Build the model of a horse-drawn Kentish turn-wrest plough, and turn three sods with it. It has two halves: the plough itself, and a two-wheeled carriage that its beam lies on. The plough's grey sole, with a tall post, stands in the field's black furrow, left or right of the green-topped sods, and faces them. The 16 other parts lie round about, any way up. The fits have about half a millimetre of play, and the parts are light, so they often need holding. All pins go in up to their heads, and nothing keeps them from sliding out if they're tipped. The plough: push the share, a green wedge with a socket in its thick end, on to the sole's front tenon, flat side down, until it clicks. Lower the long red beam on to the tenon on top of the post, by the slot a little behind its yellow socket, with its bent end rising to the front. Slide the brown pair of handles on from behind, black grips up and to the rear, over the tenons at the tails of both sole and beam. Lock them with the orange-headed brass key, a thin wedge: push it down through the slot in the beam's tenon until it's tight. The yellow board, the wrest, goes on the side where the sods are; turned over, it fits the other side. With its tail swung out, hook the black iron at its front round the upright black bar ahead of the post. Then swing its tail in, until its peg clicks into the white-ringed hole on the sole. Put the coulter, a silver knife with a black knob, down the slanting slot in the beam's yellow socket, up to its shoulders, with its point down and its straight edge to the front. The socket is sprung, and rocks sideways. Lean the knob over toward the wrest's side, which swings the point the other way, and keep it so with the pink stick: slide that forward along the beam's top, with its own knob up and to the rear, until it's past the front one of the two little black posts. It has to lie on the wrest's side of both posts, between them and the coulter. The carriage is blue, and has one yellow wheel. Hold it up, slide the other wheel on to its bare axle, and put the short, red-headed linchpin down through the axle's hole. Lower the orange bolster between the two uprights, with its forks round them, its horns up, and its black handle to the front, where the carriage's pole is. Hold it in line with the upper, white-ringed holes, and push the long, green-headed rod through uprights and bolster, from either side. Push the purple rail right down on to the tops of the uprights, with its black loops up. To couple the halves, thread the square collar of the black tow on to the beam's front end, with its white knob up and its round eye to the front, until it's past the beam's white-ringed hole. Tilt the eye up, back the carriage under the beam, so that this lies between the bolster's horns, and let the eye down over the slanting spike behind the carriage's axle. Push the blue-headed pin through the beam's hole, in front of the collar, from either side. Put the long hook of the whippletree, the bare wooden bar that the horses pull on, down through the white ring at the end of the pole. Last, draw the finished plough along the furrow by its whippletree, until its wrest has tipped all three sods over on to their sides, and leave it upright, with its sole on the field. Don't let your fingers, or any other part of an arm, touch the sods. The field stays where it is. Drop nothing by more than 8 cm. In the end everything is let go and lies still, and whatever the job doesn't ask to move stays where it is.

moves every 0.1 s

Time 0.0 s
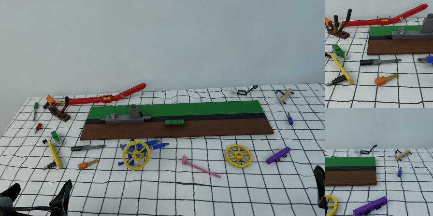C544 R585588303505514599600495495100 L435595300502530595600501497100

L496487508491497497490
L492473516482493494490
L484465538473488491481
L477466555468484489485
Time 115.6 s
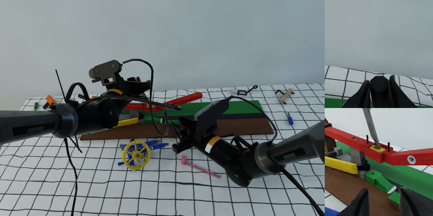C544 R506607353438517577578499563027 L477588376521532592594467490014

hold
R503486505503502500500
R506472511505503500500
R513451519507507499500
R519437526508510498500
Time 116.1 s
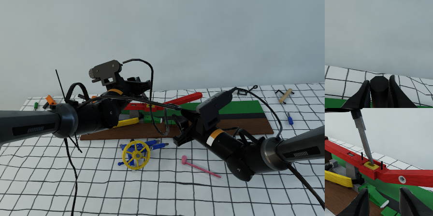C544 R508597356441513580580495560027 L477588376521532592594467490014

R533442539502513489500
R544455548494516481500
R548472546482511474500
R545483538473505471500
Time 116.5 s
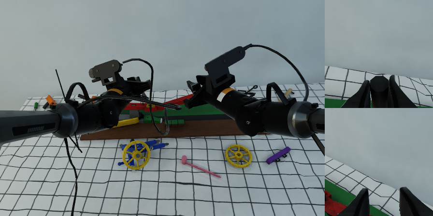C544 R520582371457529585585483549027 L477587376521532592594467490014

R533490518475498476500
R513486498483487485500
R499487490491485495500
R488472482490475498500
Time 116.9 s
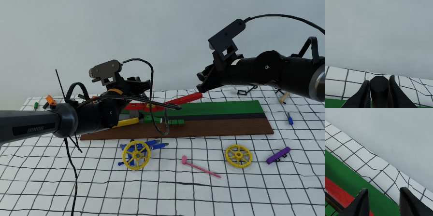C544 R525578372455552572576480562027 L477587376521532592594467490014

R483470477489467499500
R481473471488460499500
R482503478487466499500
R485531488485474499500
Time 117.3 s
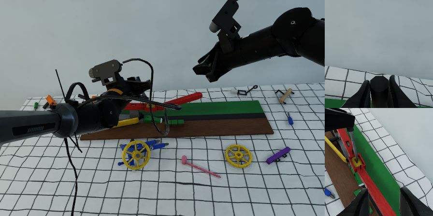C544 R519571365433559545548488587027 L477587376521532592594467490014

R491539496486484499500
R495533500489489500500
R498516500494494501500
R499504500497496501500
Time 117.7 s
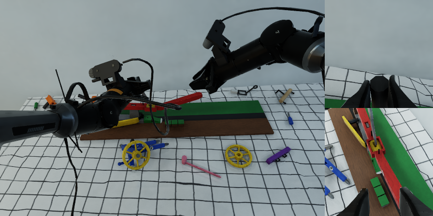C544 R517582365429564530537498593027 L477587376521532592594467490014

hold
R500498501
hold
hold
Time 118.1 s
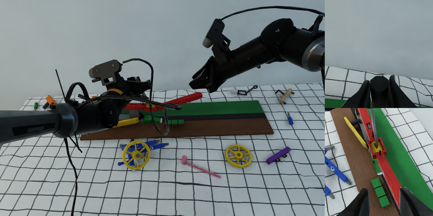C544 R517581365429564529536498593027 L477587376521532592594467490014

hold
hold
hold
hold
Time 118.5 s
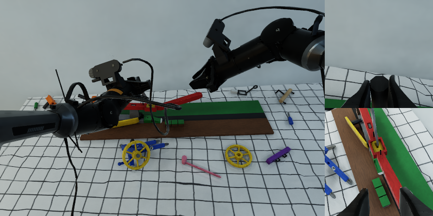C544 R517581365428564528536499593027 L477587376521532592594467490014

hold
hold
L499501500
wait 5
L498501499500499500490
L498501499
hold
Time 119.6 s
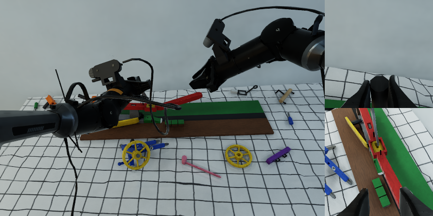C544 R517581365428564528536499593027 L477587376521531593594467489014

L499501499
hold
hold
hold
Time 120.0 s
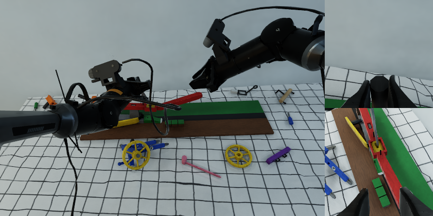C544 R517581365428564528536499593027 L477587376521531593594467490014

hold
hold
hold
L501502500
L501503500
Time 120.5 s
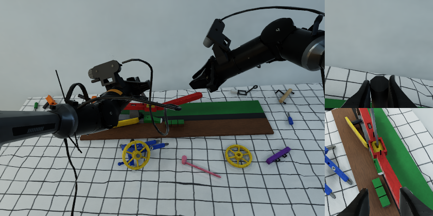C544 R517581365428564528536499593027 L476588376520531593594467490014

L503505500500501500490
L505506500
L505508500
L506509500
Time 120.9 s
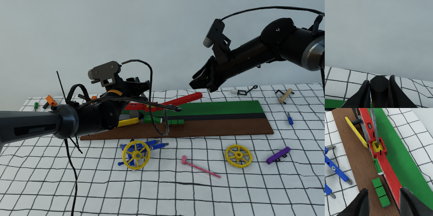C544 R517581365428564528536499593027 L476588376520530593594467491014

L506508499
L506507499
L506507498
L507507498
L506507499
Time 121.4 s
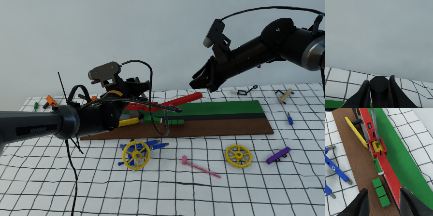C544 R517581365428564528536499593027 L476588377519530593594467491014

L506507499
L505507499
L505506498
L504506498
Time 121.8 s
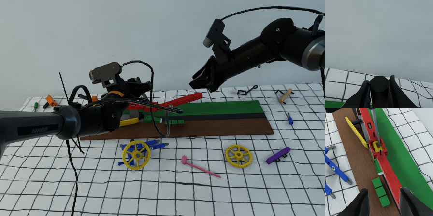C544 R517581365428564528536499593027 L477588376520529593594467490014

L503506499
L501505499
L501505499
L501505499
L501504499
L501504499
L501504499
L501504499
L501503499
L501503499
L501503499
L500502500
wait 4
L497497499499501501490
L493493498498502501490
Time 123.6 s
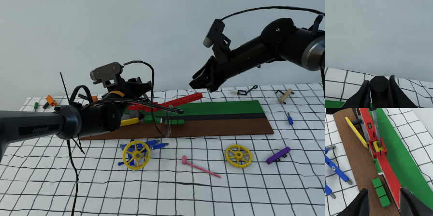C544 R517581365428564528536499593027 L477588377521530593594467489014

L493494498
L494495498
L493488501503499499490
L492485502504498499490
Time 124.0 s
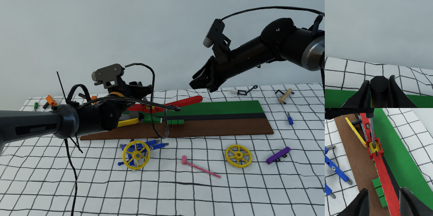C544 R517581365428564528536499593027 L478591375524536590594468488014

L492484502504498499490
L492484502504498499490
L493485502504498498490
L494486502504498499490
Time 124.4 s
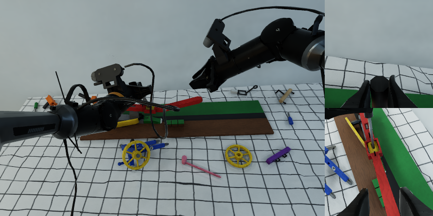C544 R517581365428564528536499593027 L477591375524536590594468488014

L495487503504498499490
L497489503504499499490
L499491503503499499490
L499493502503499499490
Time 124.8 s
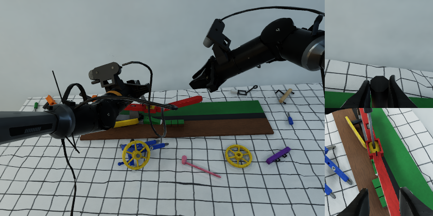C544 R517581365428564528536499593027 L476590375523535591594468488014

L500494502
L501495501
L501497501
hold
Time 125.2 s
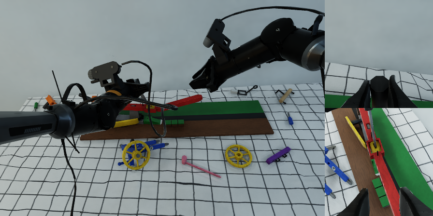C544 R517581365428564528536499593027 L476589375523533592594468488014

hold
hold
hold
hold
R502488500504507500500
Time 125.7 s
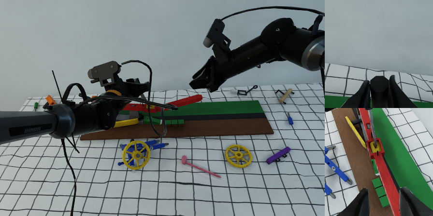C544 R517581365428564528536499593027 L476588375523533592594468488014

R505476500508513499500
R509490507508525497500
R512510513507533495500
R510530514510538497500
